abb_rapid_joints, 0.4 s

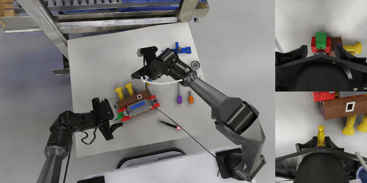R joints 31 127 -112 5 65 27, 416 -8 39, 17 20 -96, -10 98 19, 17. L joints -5 88 -48 -46 55 100, 269 146 58, 11 -60 -79, 98 21 -3, 61. Camera 161 84 750, 27 -6 -96, -19 -98 1
T_ROB_R: MoveAbsJ [31.2,127.1,-112.4,5.2,65.5,26.6], vmax, fine, tool0;
T_ROB_R: g_MoveTo 17.4;
T_ROB_L: MoveAbsJ [-4.7,87.7,-48.3,-46.3,54.9,99.7], vmax, fine, tool0;
T_ROB_L: g_MoveTo 61.3;

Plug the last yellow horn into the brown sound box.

T_ROB_R: MoveAbsJ [32.9,126.7,-114.8,9.0,65.2,23.5], vmax, fine, tool0;
T_ROB_R: g_MoveTo 0.0;
T_ROB_L: g_MoveTo 61.6;
